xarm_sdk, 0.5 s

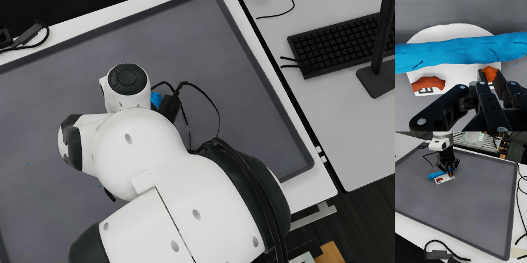R 535 67 17, 9 13 -99, -73 68 3, 16. Camera 153 27 1006, 31 -12 -94, -37 -93 0
arm.set_servo_cartesian([534.8, 67.1, 17.1, 178.3, 9.1, -133.1])
arm.set_gripper_position(158)

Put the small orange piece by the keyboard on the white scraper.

arm.set_servo_cartesian([547.3, 64.4, 20.4, 179.9, 10.0, -133.7])
arm.set_gripper_position(363)
